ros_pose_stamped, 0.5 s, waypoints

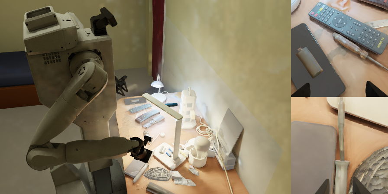R 212 -324 85, 36 30 -88, 64 -77 0, 25. L 304 308 110, 50 -49 -72, -71 -71 -1, 57. Camera -140 -1201 1141, 31 77 -56, 93 -37 0
right_pose: {position: {x: 0.2116, y: -0.3240, z: 0.0848}, orientation: {x: -0.912, y: -0.331, z: -0.225, w: 0.083}}
right_gripper: {position: 0.0245}
left_pose: {position: {x: 0.3036, y: 0.3081, z: 0.1096}, orientation: {x: 0.856, y: -0.355, z: 0.349, w: 0.139}}
left_gripper: {position: 0.0572}

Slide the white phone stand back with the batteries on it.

right_pose: {position: {x: 0.2397, y: -0.3050, z: 0.0674}, orientation: {x: -0.906, y: -0.345, z: -0.229, w: 0.086}}
right_gripper: {position: 0.0241}
left_pose: {position: {x: 0.3036, y: 0.3082, z: 0.1095}, orientation: {x: 0.856, y: -0.355, z: 0.349, w: 0.139}}
left_gripper: {position: 0.0578}
